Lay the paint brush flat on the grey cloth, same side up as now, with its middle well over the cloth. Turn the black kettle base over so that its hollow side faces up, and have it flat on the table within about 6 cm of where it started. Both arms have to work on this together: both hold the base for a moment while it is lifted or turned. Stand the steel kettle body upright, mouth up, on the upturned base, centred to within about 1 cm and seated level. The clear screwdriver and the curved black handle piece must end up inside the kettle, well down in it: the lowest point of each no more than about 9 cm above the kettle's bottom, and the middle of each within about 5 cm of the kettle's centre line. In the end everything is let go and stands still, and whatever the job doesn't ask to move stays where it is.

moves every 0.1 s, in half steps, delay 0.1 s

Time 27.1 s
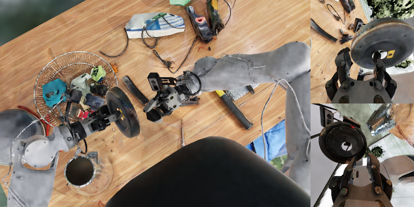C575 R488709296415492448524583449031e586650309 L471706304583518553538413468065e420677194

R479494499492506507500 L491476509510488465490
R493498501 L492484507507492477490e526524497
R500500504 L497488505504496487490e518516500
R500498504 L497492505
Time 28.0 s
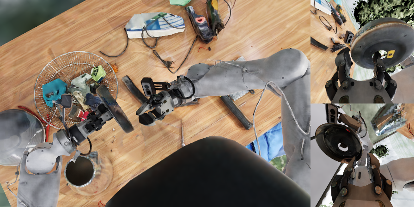C575 R485708296414488450520581446031e585655308 L469703305581499558523409466065e425682192

L502496501
hold
hold
hold
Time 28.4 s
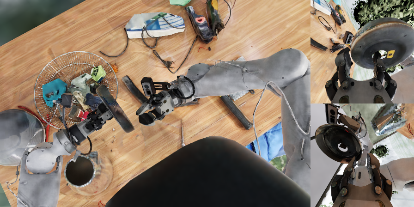C575 R485708296414488450520582446031e584655308 L470702305581499558523409465065e425682192

hold
R486498491
R473496483
R458492471
R455492469
R462492473
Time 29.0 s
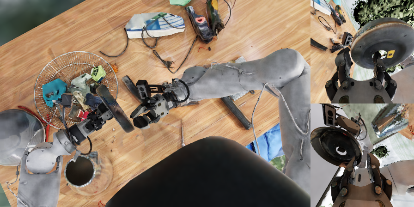C575 R478707292414488451520581446031e582655308 L470702305581498558523409465065e425682192

R470492479
R484494488500498500470e499508497
R494496495500498500470e504508497
R500500500500500500483
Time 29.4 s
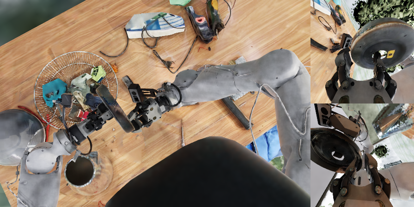C575 R475706290414488450520582446003e580656308 L470702305581499558523409466065e425682192

hold
hold
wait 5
L500500500502500501520
L500500500502500501520
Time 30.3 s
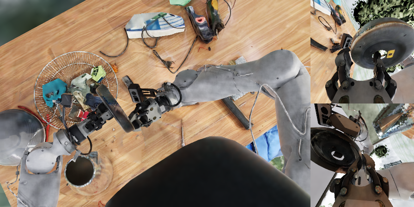C575 R475706290414488450520582446003e580656308 L470702305581499558523409465065e425682192

L500500500500500500517
L498502499
L500502500
hold
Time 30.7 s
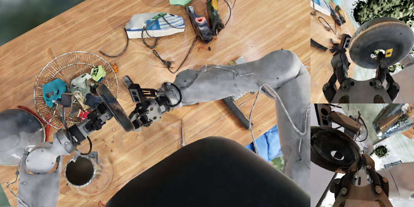C575 R475706290414488450520582446003e580656308 L470702305581498558523409465083e424682191

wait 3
L485500490
L472500480
L448500464499500506500
L437502450497502510500
R511510501507498495498 L439504446495506529493
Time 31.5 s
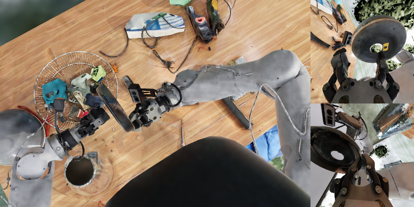C575 R475706290414488450520582446003e581655308 L461702299582502557526410465083e420678187

R521518503515496487498 L454508449492510545493
R542532509527492475498 L460500450493510552489
R557542512536490466498 L462500449492512554492
R563544517541490464498 L462500449491512556489
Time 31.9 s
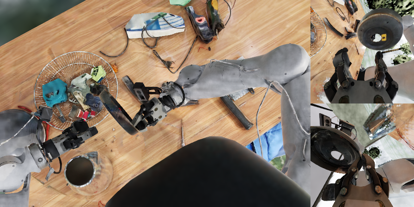C575 R482714290417513445537585463003e585648310 L451705288579536550555423469071e411670179

R563542517541488464498 L462498451491512556492
R561542516541488464498e539452497 L462498449492514554489e477462474
R562542514541488464498e538458494 L462500449492514554492e483466476
R552540512541488466498 L462498451492512554489
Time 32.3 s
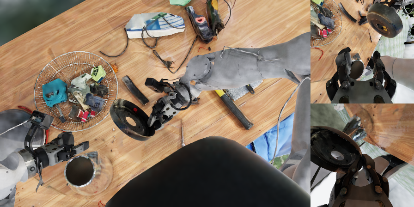C575 R496725293431551448563578493003e591637310 L442706277561568540579448468058e405661173

R547542509541488464498 L462498451492512554492
R535546501541488464498 L464500450492512554489
R525548494540486464498 L464500450492514554492
R511552485540484464498e452494512 L472506458490514553491
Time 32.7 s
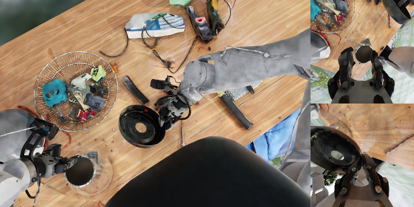C575 R504736294454581463581555520003e589631311 L433707267531590531591481463045e402654170

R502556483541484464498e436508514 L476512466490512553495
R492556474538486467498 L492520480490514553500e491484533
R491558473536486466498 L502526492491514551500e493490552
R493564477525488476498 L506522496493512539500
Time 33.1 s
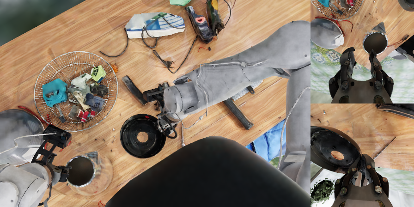C575 R505748292477596485589527538003e577632313 L428711262499597524590511458041e401652173

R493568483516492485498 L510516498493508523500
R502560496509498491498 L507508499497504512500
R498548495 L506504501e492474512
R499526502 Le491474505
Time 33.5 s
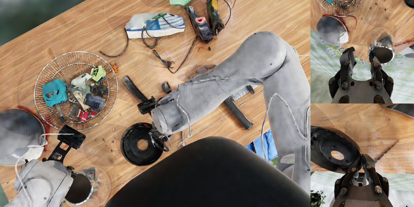C575 R504761290487599494589514544003e564639312 L429714262485597521585523453041e401651180

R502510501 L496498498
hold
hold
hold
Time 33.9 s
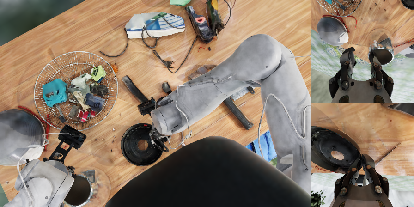C575 R504762290488599494589514544003e563641312 L429713262485597521585524453041e400649180

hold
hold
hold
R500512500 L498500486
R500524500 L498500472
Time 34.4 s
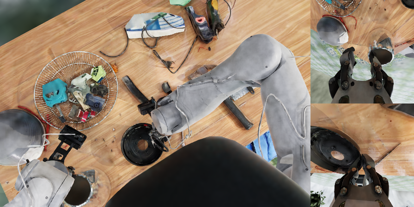C575 R504763290487599494589514544003e563642312 L429713261484597521585524453041e400648178

R503528499 L495502446
R503526499 L493502426e491454431
R503524499 L494504437e495454442
R503522499 L494500457
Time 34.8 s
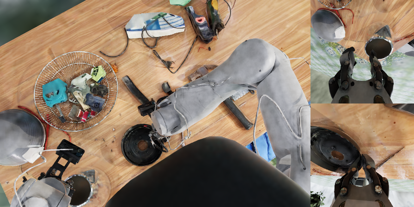C575 R504768290487599494589514544003e561645311 L428714249485597521585524453041e399643170

R503512499500500500520 L499500479
R500504500500500500520 L499500493
R500500500500500500515
hold
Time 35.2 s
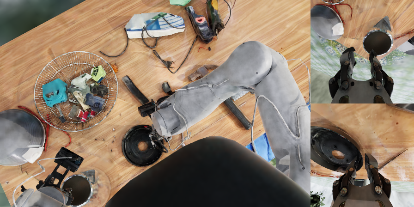C575 R504769290487599494589514544022e561646311 L427714247485597521585524453041e399640166

hold
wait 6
R504486502
R505470503
R511450501503504499500
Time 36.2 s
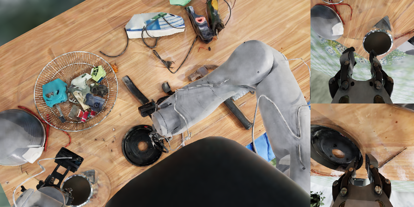C575 R505767290487599494589514544022e563644311 L427714247485597521585524453041e399640166

R515438496505506498500
R530458474519518498500
R543482456531530495500
R561500427531532491500
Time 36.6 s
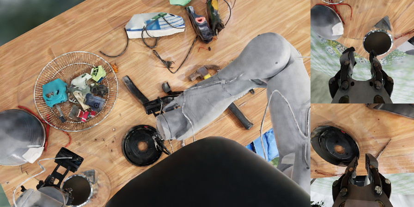C575 R511759288490599510594506533022e568644311 L427714247485597521585524453041e399640166

R562504426533534491500
R569504425536536489506e450570476
R574504420539538488506e421570466
R562502436532528489500e423556467
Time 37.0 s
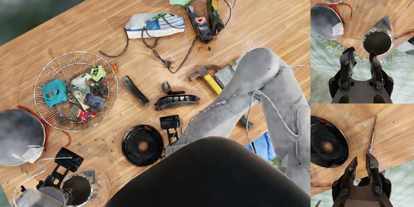C575 R520759279498595532599498511026e566655309 L427714247485597521585524453041e399640166

R544504450518516491500e440536473
R515502478509506495500
R503502495
hold
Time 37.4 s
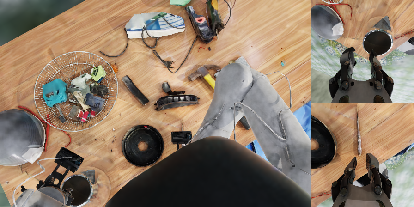C575 R527759271507590543600492500027e556662304 L427714247485597521585524453041e399640166

hold
hold
R499510502505500498500 L496522505
R499520502511498496500 L491542509
R500534500516498494500e415502468 L491558509
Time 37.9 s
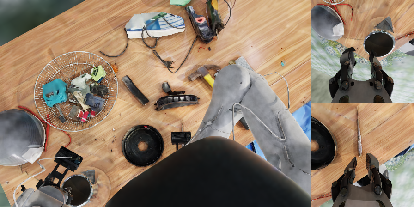C575 R527761271508588546600491500027e551663302 L426717248484596521585524453041e399642167

R498542504522496495500e396504453 L491562509
R493534510515494496500 L492560507
R497526505505498498500 L494558508
R502520505e469492485 L497548507
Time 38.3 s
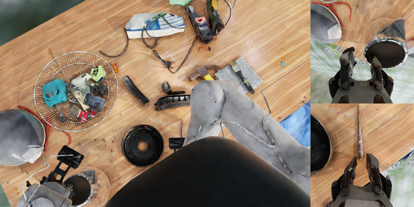C575 R527768272510583555599488500027e539664296 L424728250484596521585524453041e400645169

R501520503e459484483 L497540505
R494508508502496501473 L498522504498502499460
R497502505502498501473 L500508500498502499460
R499500502500500500485 L502500501501500498473
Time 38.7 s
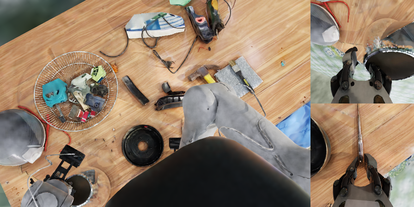C575 R527771273510583555599489500010e534663294 L423734251485597520585524452008e400648171

R500500500500500500491 L502500501501500498492
R500500500500500500491 L502500501500500500495
R500500500500500500491 L502500501500500500495
L502500501500500500495
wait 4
R499484506498500499491 L500484500
R498468513494498499491 L500466500
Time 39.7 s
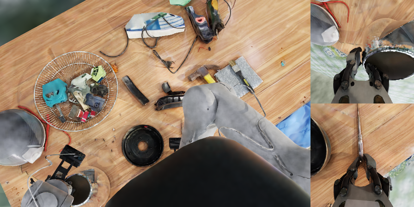C575 R527770273510583555599488500010e534661295 L424734251485597520585523452005e400648171

R497438525488498501491e491412533 L496440505
R497416534487498500491e496380540 L495424506
R491400551486494502491 L507428517
R493396552481494502491 L519440525
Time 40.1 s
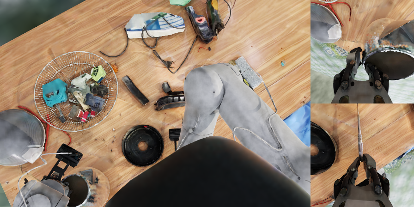C575 R527758277509588547599487503010e536644301 L424723250485597519585522452005e399645171

R490388562472494502491 L550466544
R487384569466494501491 L573486561
R484378583467496504491 L585494567e512512610
R483378583466494506491 L582496566e517500612
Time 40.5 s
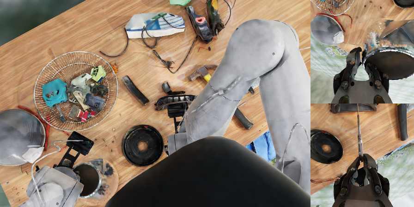C575 R527734289509597521598488514010e559614308 L438718261486597520585522453005e401648186

R484378583464496505491 L576494568
R483378583465496503491e586428464 L579496567
R486372584462496502491e538418454 L582498566
R493360594458492500491e502414450 L582498566e547484600
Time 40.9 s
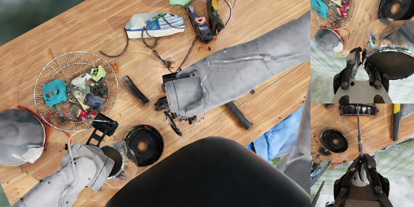C575 R524714300506600497598495521009e578599305 L455718274485597520585523453005e408649207

R494352599456492499491e481426456 L579496567e553480597
R500344602453490497491e465446467 L575494569
R505366587464492496491e464464478 L571500561
R508396571473494496491e466480488 L565506553
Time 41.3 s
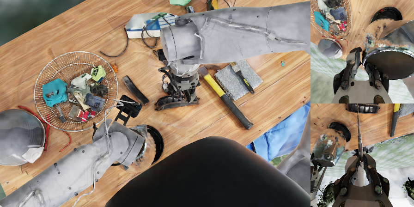C575 R522694312507596471596501527009e576591300 L471718286485597521585523452005e418647224

R504446542490498497491 L534518530e534478541
R501490516 L510528511e510474520
L489516504
L496502505
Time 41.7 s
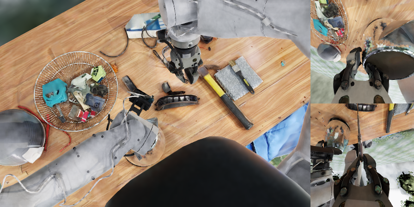C575 R522687318508594467596502527009e572589299 L476722290485597520585523452005e424646230

L498496504
L498496504
L499498502
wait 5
L500506500
L500512500
L499520497
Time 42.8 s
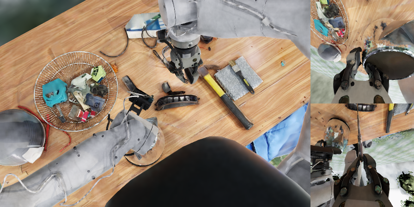C575 R523687318508594467596501527009e572589299 L476723290485597521585524452005e424645231

L500524496e502476510
L500522496e503468512
L493514501
L496508500501500503530
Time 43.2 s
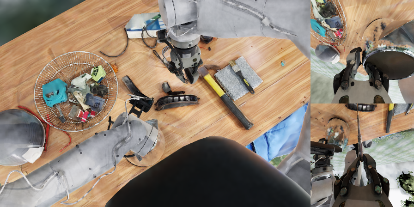C575 R523687318508594467596501527009e572589299 L475727290485597521585523453005e425643232

L501504498500500500530
L501504498500500500523
L499504497498500499506
L499504497
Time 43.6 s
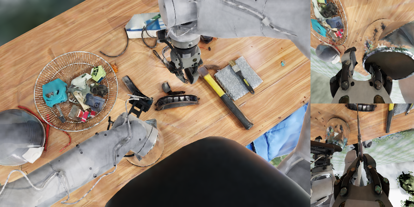C575 R523687318508594467596501527009e572589299 L476727290485597521585524453034e425643232

L499504497
L499502497
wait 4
L504486497
L505472494
L510438489
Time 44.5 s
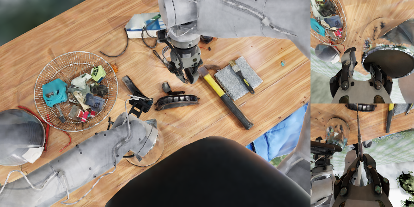C575 R523687318508594467596501527009e572589299 L476725289485597520585523453034e424640231

L514416485e492426507
L490412471512508488500e445424462
L455416456521514479500
R494496486 L430426433524514469500
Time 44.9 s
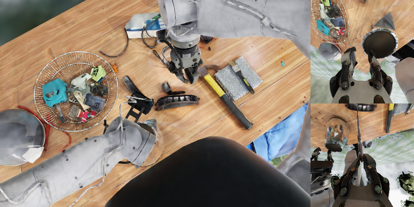C575 R523687318508594467596501527009e572589299 L475711284492597525585520451034e417631225

R487494472498500499491e489486490 L426430427526516464500
R469486439494498499491e483480485 L421434420525514461500
R461482415492498498491 L421434420527514462500
R451476394490498497491 L422438427525512466500
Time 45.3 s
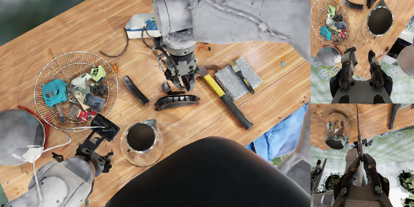C575 R517685307509593464596502527009e569586296 L459694268526586543580506441034e399628180

R447474388490498497491 L426444433522510468500
R446474385490498497491 L445462454515504478500
R447474384488498497491e457476470 L460478472509500486500
R437482390490498497491e440478467 L485488489503502493500
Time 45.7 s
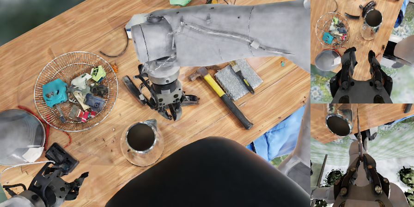C575 R506679283510589455596502526009e563583293 L449685257543575551577499436034e402626150

R432490401495498497491 L492498498
R438498426
R444504451
R467504477e459492474
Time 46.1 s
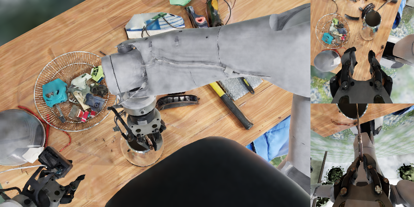C575 R493679268511588453596502527009e553581288 L448685257544574551577499436034e403625148

R491502491e479488479
R502500505
hold
hold
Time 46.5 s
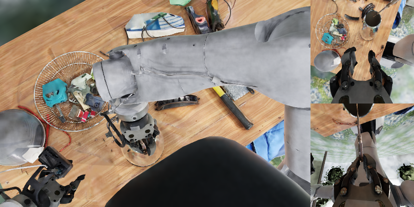C575 R492679267512588453596502527009e548581286 L448685257544574551577499436034e403625148

hold
R498512504
R498526508
R498552513e464514496
R497570516e454522498
R499588521
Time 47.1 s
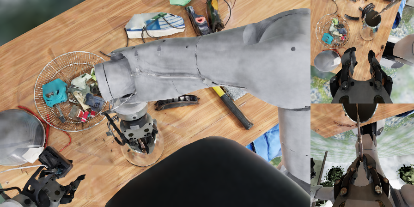C575 R491688269511588454596502527009e544585287 L448685257544574551577499436034e403625148

R496598522
R496602518
R498602519
R496594518
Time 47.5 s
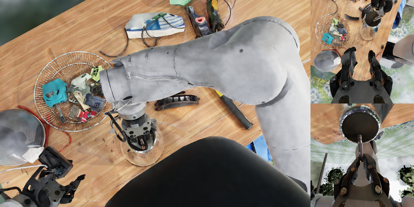C575 R490708274511588454596502527009e536596291 L448685257544574551577499436034e403625148

R497586516
R497566512
R499550506
R499536506
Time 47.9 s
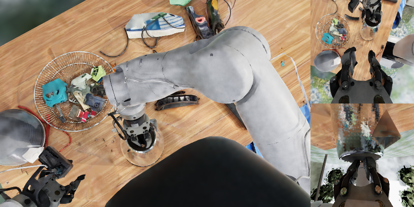C575 R489721277511588454596502527009e532606295 L448685257544574551577499436034e403625148

R499530506
R498518504500500500514
R501508498500498500512
R501502498500498500510
